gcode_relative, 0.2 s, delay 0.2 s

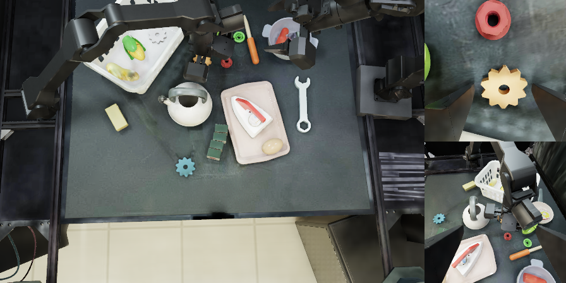R 53 -117 304, 12 76 -64, 99 -15 1, 86. L 127 31 17, 1 1 -100, -97 26 -1, 66. Camera -314 19 961, 20 -1 -98, -5 -100 0

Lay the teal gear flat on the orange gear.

T2 G91 G1 X-6.0 Y1.0 Z35.7 A-1.8 B-0.5 C0.0 S66.9
